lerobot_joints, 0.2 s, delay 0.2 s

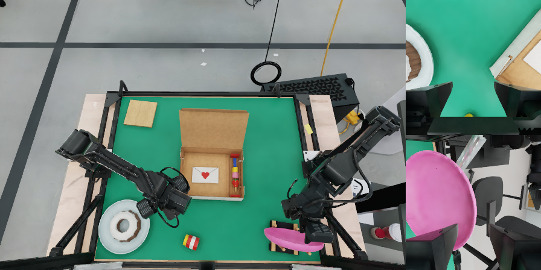R joints 42 68 58 -43 -30 57, -270 -297 222, -72 6 -69, -69 5 73, 39. L joints -25 107 82 -65 0 30, -148 154 99, -1 1 -100, 56 -83 -1, 70. Camera -284 9 1012, 40 1 -91, 1 -100 -1
{"right_j1.pos": 42.2, "right_j2.pos": 68.0, "right_j3.pos": 58.3, "right_j4.pos": -42.6, "right_j5.pos": -30.1, "right_j6.pos": 57.0, "right_grip.pos": 49, "left_j1.pos": -25.2, "left_j2.pos": 106.8, "left_j3.pos": 82.2, "left_j4.pos": -65.4, "left_j5.pos": -0.1, "left_j6.pos": 30.0, "left_grip.pos": 87}

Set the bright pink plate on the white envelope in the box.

{"right_j1.pos": 42.2, "right_j2.pos": 68.0, "right_j3.pos": 58.3, "right_j4.pos": -42.6, "right_j5.pos": -30.1, "right_j6.pos": 57.0, "right_grip.pos": 51, "left_j1.pos": -29.3, "left_j2.pos": 104.5, "left_j3.pos": 79.4, "left_j4.pos": -64.9, "left_j5.pos": -0.2, "left_j6.pos": 32.9, "left_grip.pos": 86}
